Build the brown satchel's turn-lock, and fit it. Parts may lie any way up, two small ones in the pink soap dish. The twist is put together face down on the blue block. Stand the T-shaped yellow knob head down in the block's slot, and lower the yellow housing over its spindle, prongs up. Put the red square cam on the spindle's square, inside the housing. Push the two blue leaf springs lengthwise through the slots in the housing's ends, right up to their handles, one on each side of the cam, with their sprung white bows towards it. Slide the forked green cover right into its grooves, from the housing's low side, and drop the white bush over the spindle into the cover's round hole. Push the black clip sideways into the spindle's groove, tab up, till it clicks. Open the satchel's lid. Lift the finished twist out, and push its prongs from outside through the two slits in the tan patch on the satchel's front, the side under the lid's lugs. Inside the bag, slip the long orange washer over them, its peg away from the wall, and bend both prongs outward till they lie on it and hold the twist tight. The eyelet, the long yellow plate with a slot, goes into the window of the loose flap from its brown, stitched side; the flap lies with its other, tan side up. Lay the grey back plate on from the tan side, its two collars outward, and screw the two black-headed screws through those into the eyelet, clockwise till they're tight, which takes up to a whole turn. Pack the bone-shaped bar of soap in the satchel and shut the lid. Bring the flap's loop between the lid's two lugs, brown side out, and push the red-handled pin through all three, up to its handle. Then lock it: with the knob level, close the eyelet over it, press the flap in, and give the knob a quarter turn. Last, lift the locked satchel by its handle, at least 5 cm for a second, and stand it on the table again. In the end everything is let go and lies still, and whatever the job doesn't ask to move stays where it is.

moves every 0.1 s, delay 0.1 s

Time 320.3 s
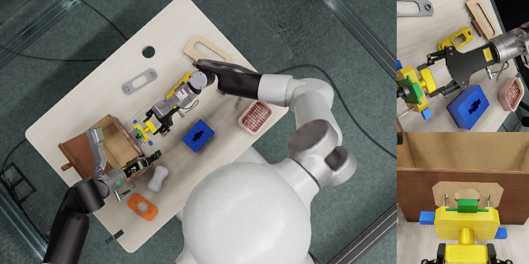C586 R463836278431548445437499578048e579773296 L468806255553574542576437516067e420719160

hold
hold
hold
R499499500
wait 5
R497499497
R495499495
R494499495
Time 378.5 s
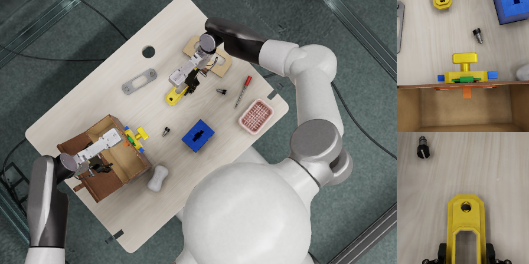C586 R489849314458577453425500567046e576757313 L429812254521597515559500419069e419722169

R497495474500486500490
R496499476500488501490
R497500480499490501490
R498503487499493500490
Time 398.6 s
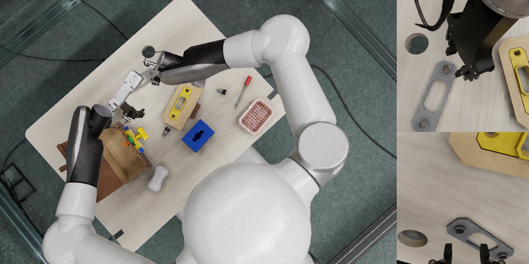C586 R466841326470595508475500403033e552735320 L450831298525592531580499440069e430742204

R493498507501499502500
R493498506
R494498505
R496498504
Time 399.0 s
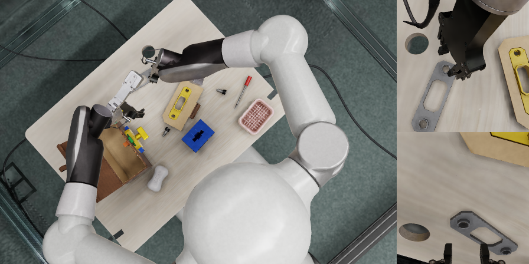C586 R463841328468594508476500403033e551735320 L450831298525592531580499440069e430742204

R498498502
R499499501
R499499501
R499499501
R499499501
R499498501
R499499501
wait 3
R499510501
R500518501
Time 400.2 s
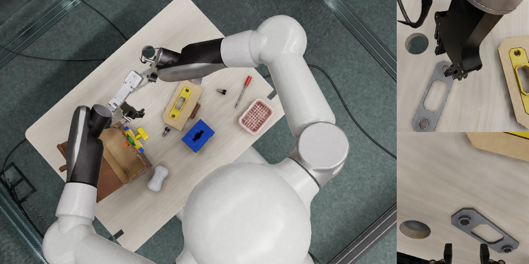C586 R462841329467594508476501403033e550735320 L450831298525592531580499440069e430742204

R502520498
R500516498
R498513499
R498512499
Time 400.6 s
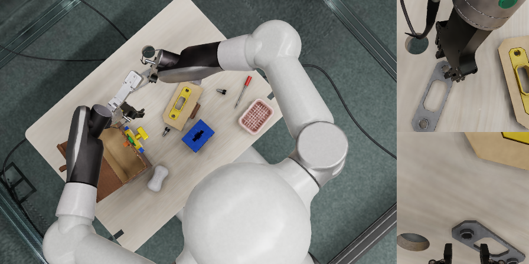C586 R462847329467594509476501403033e548738318 L450831298525592531580498440069e430742204

R499509499
R499507499
R498507500
R498508500
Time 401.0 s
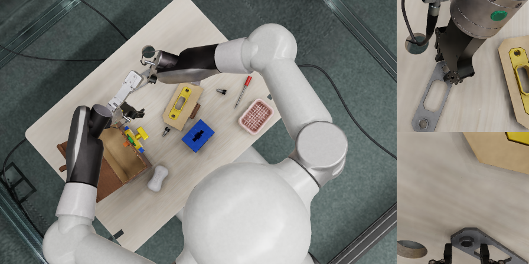C586 R461850329467594509476501403033e546740316 L450831298525592531580498440069e430742204

R498508499
R499506499
R499503499500500501467
R500502499500500501467
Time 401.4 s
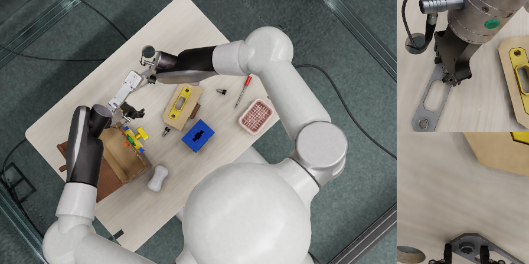C586 R461853329467594509476501403027e544742315 L450831298525592531580498440069e430742204

R501502499500500500479
R502501499500500499484
R502501499500500499484
R502501500500500500484
R501501500
hold
hold
R501501499
R501501499
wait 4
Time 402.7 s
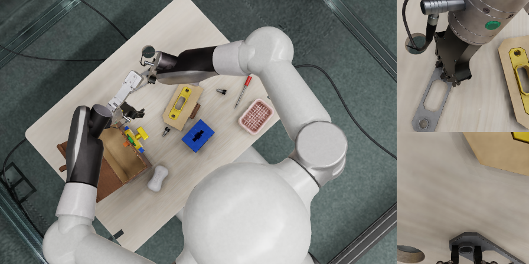C586 R460853329466594509476501403017e545742315 L450831298525592531580498440069e430742204

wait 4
R501490500
R501480500
R510476496500494501490
R520478491501488501490
R521486493500490500490
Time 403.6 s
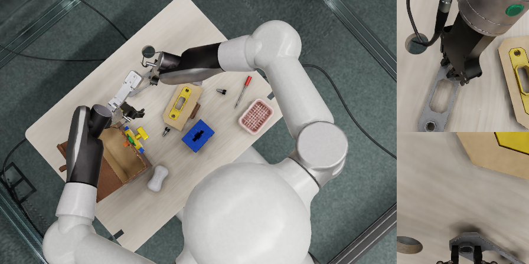C586 R464847326467594506483501402017e549738318 L450831298525592531580498440069e430742204

R521490493500490501490
R526492489501487502490
R527495490500488501490
R526496490500488500490
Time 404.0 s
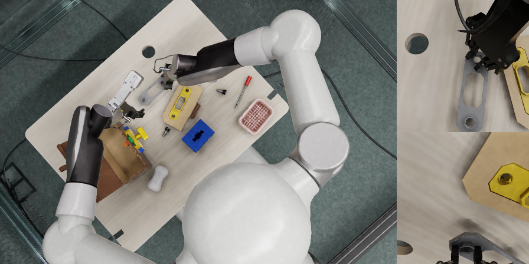C586 R475845321466594501500501400017e559732323 L450831298525592531580498440069e430742204

R524497490501488500490
R523498490500489500490
R512497495500494501490
R510498498500495501490
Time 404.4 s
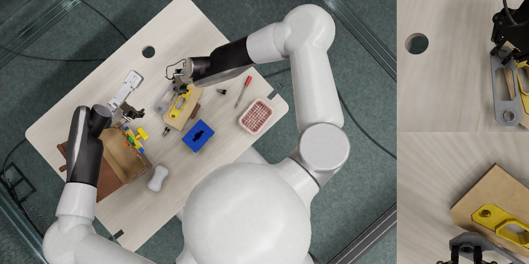C586 R485845316466594495515500401017e565729325 L450831298525592531580498440069e430742204

R510499497500494501490
R511499497500495500490
R508498497500496500490
R505498498500496500490
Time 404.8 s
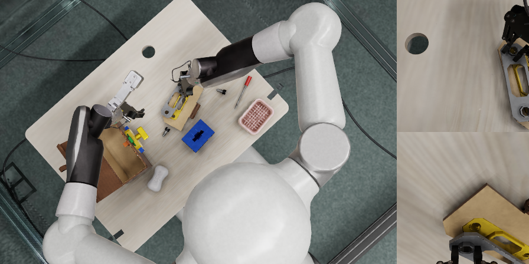C586 R490846314467594492522500403017e568728325 L450831298525592531580498440069e430742204

R505498499501496501490
R504498499501497501490
R505498499500497500490
R503498499
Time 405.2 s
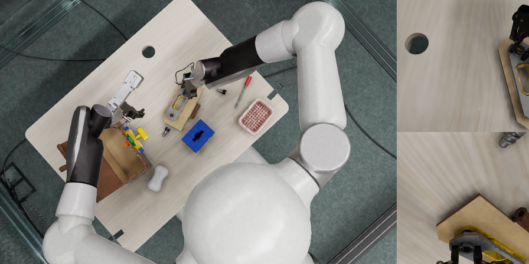C586 R493846313467594491528500404017e569727326 L450831298525592531580498440069e430742204

R501498501
R499498502
R498497503
R498497503
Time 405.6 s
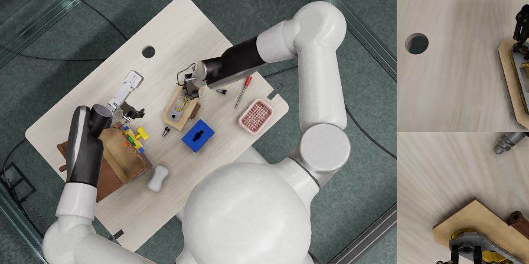C586 R494846312468594490529500404017e570727326 L450831298525592531580498440069e430742204

R498498503
R497498503
R497498503
R497498503
R497498503
R497498503
R498498502
R498498501
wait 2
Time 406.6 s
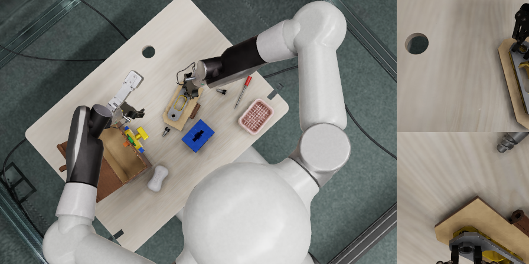C586 R494846313467594490529500404017e570726326 L450831298525592531580498440069e430742204

hold
R499502501
R498505501
R499504500
R500502499
hold
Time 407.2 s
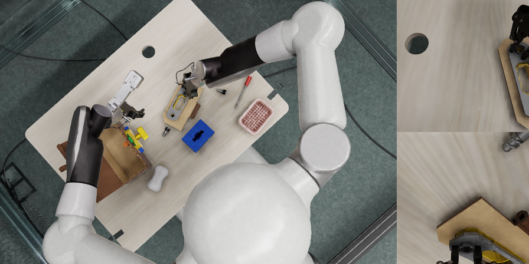C586 R493846313467594491529500404017e569727326 L450831298525592531580498440069e430742204

hold
R501501499
R502501498
R502501498
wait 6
R499500501
R499501501
hold
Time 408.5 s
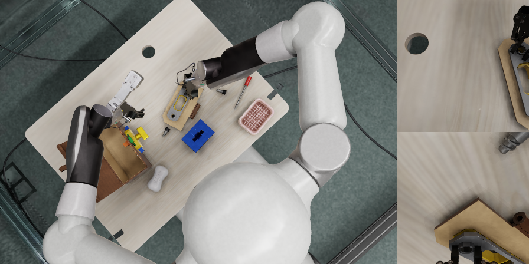C586 R493847313467594490529500404017e569727326 L450831298525592531580498440069e430742204

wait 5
R500501500
R500503500
R500505500
R500505499
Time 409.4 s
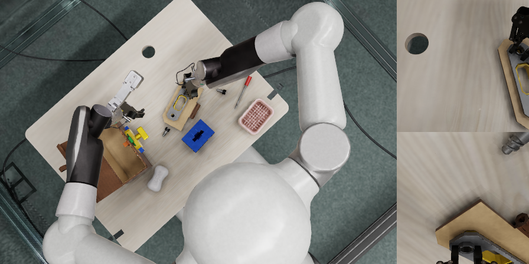C586 R493848313467594490529500404017e569728326 L450831298525592531580498440069e430742204

R501503500
hold
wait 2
R500501500500499500514
R500501500500499500512
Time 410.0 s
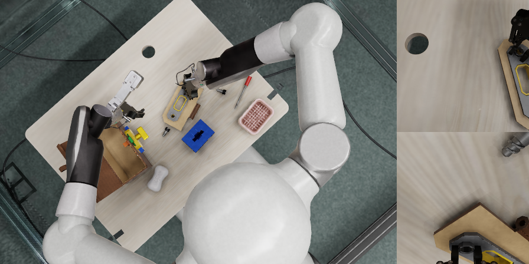C586 R493849313467594490529500404018e569728325 L450831298525592531580498440069e430742204

R500500500500500500510
hold
hold
hold
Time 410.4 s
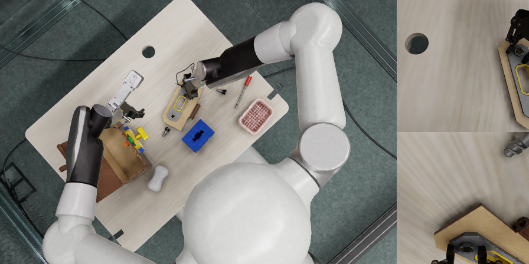C586 R493849313467594490529500404028e569728326 L450831298525592531580498440069e430742204

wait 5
R504488501
R508476503
R519477504501506501500
R529484502501512502500
R536493497499516503500
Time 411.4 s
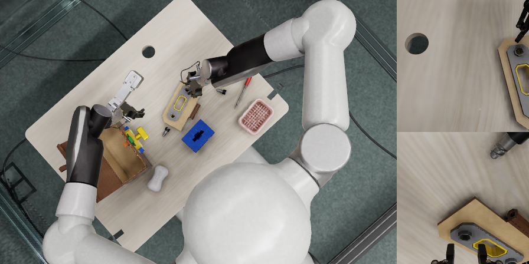C586 R498842313466594493524501403028e577724326 L450831298525592531580498440069e430742204

R537498497499518503500
R538501496499518503500
R538501495499518503500e543505487
R536502495500517502500e539504486
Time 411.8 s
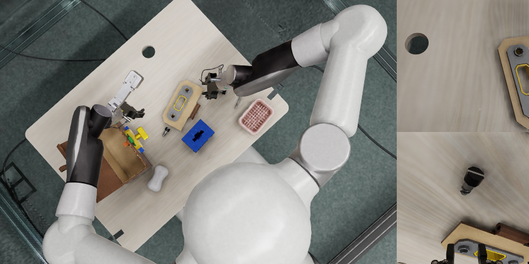C586 R513840313461592502499502400028e593724324 L450831298525592531580498440069e430742204

R531502495499514502500
R524501495499511502500
R515501498500507501500
R512501497499505500500
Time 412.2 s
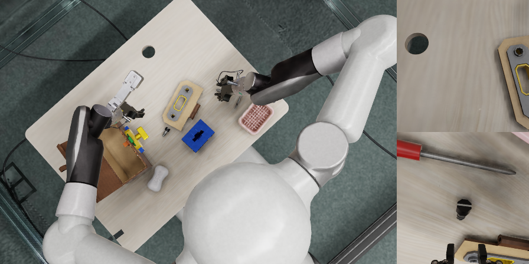C586 R523841312459591509481501402028e605724319 L450831298525592531580498440069e430742204

R511500499500506501500
R512501499500506501500
R511501497499504500500
R509501498500504500500
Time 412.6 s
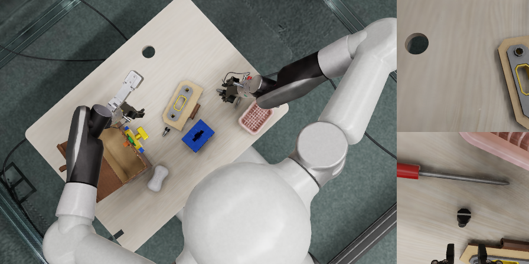C586 R528841311459590512474501404028e608724318 L450831298525592531580498440069e430742204

R508500499500504501500
R508501498500503501500
R508501499500503500500
R505501499
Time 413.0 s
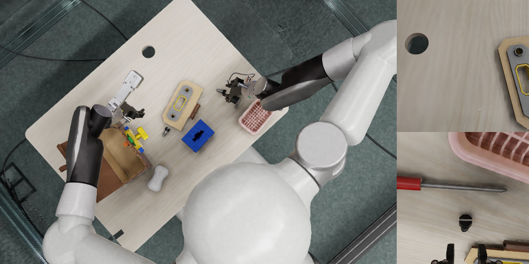C586 R531841311459590514469501405028e610723317 L450831298525592531580498440069e430742204

hold
hold
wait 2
R499510500
R498518500500501500500
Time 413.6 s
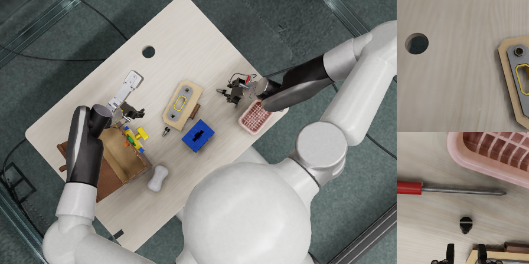C586 R531842311459590515468501405028e610724317 L450831298525592531580498440069e430742204

R499519500
R498516500
R497513501
R497511500
